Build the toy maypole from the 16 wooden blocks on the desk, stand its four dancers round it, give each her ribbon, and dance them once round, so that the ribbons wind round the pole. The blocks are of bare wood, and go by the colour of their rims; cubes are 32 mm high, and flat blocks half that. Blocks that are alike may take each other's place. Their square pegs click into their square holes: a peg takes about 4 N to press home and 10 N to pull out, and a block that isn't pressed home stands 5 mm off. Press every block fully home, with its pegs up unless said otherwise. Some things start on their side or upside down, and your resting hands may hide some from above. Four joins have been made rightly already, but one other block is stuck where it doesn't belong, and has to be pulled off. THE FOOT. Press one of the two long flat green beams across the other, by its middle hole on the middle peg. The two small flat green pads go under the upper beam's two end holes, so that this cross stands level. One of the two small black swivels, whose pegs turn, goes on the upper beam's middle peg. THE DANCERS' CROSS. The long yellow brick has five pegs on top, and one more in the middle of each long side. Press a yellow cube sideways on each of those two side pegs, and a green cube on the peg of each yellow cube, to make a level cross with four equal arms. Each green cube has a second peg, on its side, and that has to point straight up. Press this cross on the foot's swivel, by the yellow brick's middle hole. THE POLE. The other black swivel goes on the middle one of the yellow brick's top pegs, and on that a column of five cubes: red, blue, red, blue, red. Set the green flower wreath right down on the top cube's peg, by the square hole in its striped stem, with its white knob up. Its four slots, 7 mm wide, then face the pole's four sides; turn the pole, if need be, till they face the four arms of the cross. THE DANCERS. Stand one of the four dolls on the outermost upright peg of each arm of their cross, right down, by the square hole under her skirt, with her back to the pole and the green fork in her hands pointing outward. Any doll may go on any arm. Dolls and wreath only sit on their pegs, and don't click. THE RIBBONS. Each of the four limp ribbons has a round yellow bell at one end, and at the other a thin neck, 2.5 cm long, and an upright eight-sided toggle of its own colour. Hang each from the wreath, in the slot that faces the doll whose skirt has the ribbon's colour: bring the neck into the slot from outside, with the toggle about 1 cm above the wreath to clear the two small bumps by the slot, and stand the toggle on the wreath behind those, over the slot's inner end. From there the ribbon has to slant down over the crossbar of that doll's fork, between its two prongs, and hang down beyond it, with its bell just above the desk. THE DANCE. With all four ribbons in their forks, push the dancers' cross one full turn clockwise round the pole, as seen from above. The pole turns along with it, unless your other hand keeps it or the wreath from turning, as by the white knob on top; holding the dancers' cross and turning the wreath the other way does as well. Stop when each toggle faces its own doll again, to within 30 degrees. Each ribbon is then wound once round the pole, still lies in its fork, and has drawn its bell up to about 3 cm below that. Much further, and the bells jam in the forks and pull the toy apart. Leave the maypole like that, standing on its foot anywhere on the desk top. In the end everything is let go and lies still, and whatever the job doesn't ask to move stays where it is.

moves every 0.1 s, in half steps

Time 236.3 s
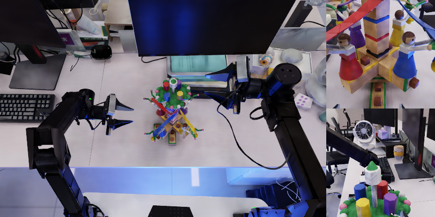C565 R521642332401501513513503599054 L462703335598521500500501400046

hold
hold
hold
hold
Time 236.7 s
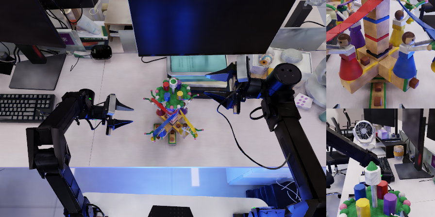C565 R521642332401501513513503599054 L462703335598521500500501400046

hold
hold
hold
hold
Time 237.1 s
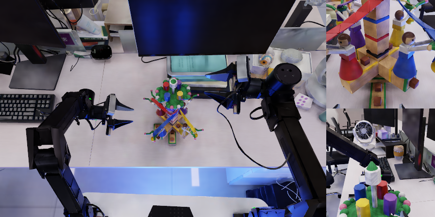C565 R521642332401501513513503599054 L462703335598521500500501400046

done
